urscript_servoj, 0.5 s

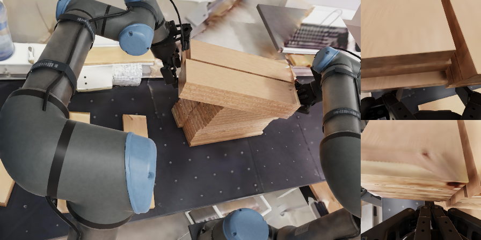R joints -127 -90 -95 -104 125 -121, 344 -534 322, 13 62 -78, 98 -21 0, 1. L joints -111 -110 -78 -84 51 91, 483 -198 308, -24 -58 -78, -93 37 1, 86. Camera -100 216 1007, 47 -41 -78, -27 -91 32
servoj([-2.2105, -1.5678, -1.6603, -1.8127, 2.1823, -2.1163]) # right
rq_move(251) # right
servoj([-1.9324, -1.9143, -1.3593, -1.4579, 0.8955, 1.5805]) # left
rq_move(4) # left

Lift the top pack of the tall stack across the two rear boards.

servoj([-2.1573, -1.4974, -1.7294, -1.7848, 2.2054, -2.0692]) # right
servoj([-1.8898, -1.8442, -1.4237, -1.4897, 0.8858, 1.6379]) # left
